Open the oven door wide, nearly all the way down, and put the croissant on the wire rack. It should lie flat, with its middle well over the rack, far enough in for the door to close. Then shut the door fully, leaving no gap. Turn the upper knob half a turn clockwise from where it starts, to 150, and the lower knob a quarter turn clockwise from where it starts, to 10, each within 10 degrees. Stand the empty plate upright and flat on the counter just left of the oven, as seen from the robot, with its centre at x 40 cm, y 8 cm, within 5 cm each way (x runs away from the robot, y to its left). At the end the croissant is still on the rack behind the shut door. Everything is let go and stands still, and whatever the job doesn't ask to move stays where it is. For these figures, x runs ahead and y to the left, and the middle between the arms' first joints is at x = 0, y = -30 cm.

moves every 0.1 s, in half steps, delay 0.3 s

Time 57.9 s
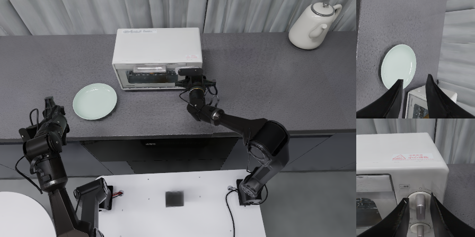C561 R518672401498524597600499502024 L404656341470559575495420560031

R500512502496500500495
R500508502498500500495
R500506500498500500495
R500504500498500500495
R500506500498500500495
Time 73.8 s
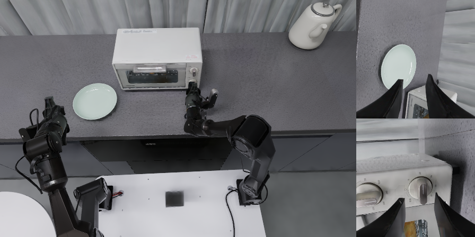C561 R516690393498517599497598483041 L404656341470559575495420560031

R508478444498504494518
R508486456498504494509
R508498476500504492500
R506512490498502492500
R504516494498502492500
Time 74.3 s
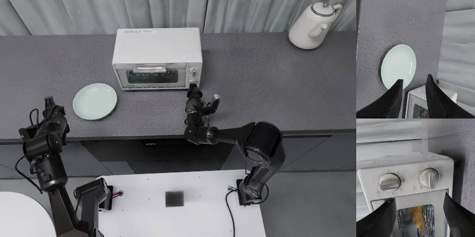C561 R516683383499516599496599484059 L404656341470559575495420560031

R504516496498502492500
R504514496498502494500
R502514498498500494500
R500512498
R498510500
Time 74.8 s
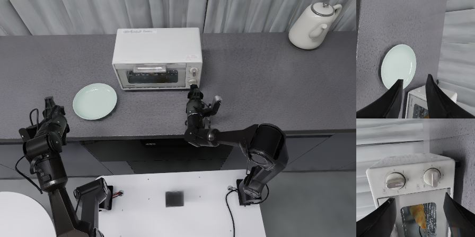C561 R517683383500516599496599484059 L404656341470559575495420560031

R498506500
R498504500
hold
hold
hold
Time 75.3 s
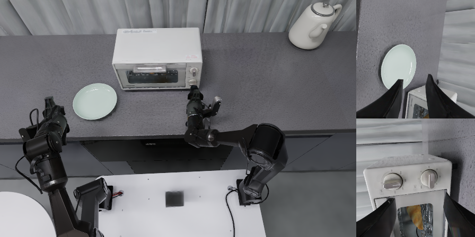C561 R517684382501517599498599483059 L404656341470559575495420560031

hold
hold
hold
hold
hold
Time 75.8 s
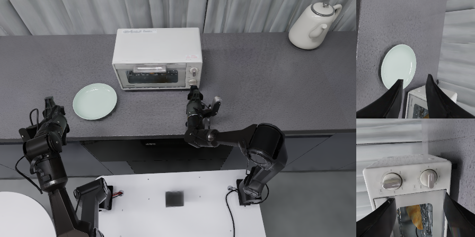C561 R517685382501517599498599483059 L404656341470559575495420560031

hold
hold
hold
hold
hold
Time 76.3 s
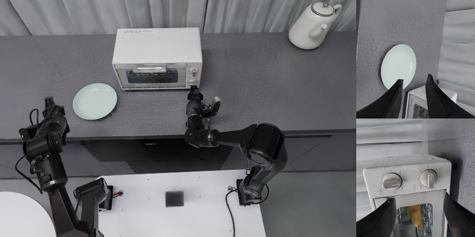C561 R517685382501517599498599483059 L404656341470559575495420560031

hold
hold
hold
hold
hold
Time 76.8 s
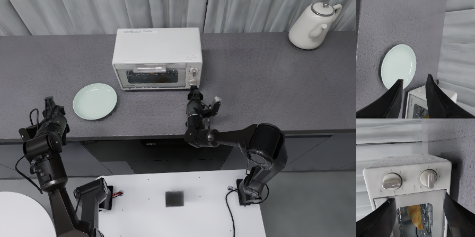C561 R517685382501517599498599483059 L404656341470559575495420560031

done
